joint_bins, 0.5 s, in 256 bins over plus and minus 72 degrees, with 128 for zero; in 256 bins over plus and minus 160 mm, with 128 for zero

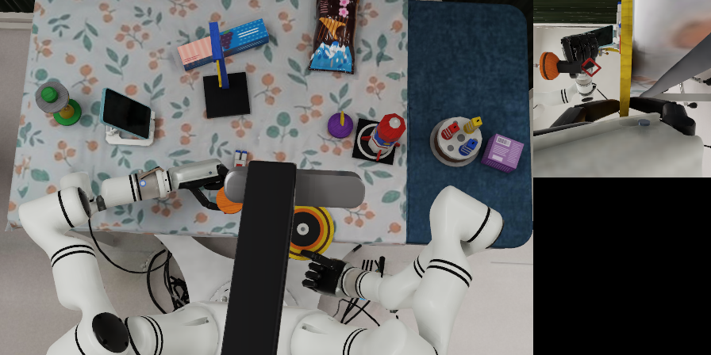R joints 60 -89 -25 -118 -40 41 115, 195 -88 5, 52 86 0, 1 -1 -100, 6, tips -4 87 126, -2 118 132, -12 91 82, -30 90 78, -49 95 76. L joints -55 -99 33 -50 99 87 -85, 276 64 111, -70 -71 0, 71 -70 0, 19, tips 15 76 132, 18 119 138, 22 87 83, 39 88 76, 57 95 71. Camera 70 -19 1449, 20 1 -98, 5 -100 0

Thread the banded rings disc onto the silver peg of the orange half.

126 142 123 117 116 126 126 0 128 128 128 128 128 128 128 128 128 128 128 128 128 128 128 128 128 128 128 128 128 128 0 128 128 128 128 128 128 128 128 128 128 128 128 128 128 128
